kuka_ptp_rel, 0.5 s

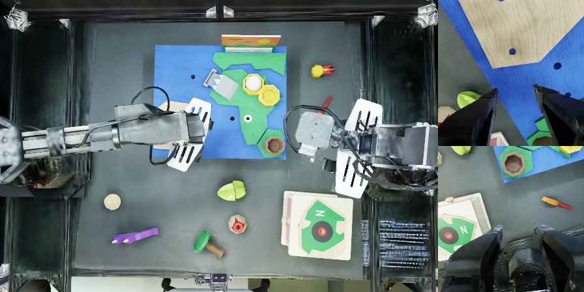R joints -8 -25 12 0 90 9, 29 -208 290, 3 20 -98, 96 -27 -2, 33. L joints 8 12 0 0 75 -152, 58 48 145, 0 -3 -100, 94 -35 1, 36. Camera 6 -14 861, 5 2 -100, 0 -100 -2

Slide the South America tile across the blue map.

R: GRIP(33.5)
L: PTP_REL {A1 -0.04, A2 1.44, A3 1.15, A4 0.06, A5 -2.37, A6 -3.10}
L: GRIP(35.7)
